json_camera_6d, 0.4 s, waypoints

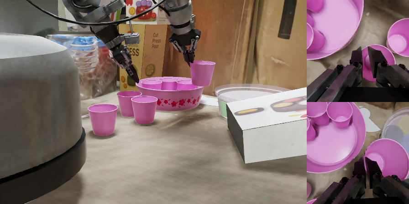R 119 -117 916, 27 72 64, 93 -4 -35, 5. L -53 -72 934, 50 80 32, -4 39 -92, 12. Camera 291, 1 -96 -26
{"right": {"position": [0.119, -0.117, 0.916], "rotation": [0.231, -0.694, 0.682, 0.935, -0.037, -0.354], "gripper": 0.005}, "left": {"position": [-0.053, -0.072, 0.934], "rotation": [0.866, -0.446, -0.226, -0.038, 0.393, -0.919], "gripper": 0.012}}

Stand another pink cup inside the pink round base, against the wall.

{"right": {"position": [0.103, -0.134, 0.995], "rotation": [0.092, -0.701, 0.707, 0.974, -0.085, -0.211], "gripper": 0.000}, "left": {"position": [-0.081, -0.051, 0.886], "rotation": [0.833, -0.400, -0.383, -0.228, 0.383, -0.895], "gripper": 0.012}}
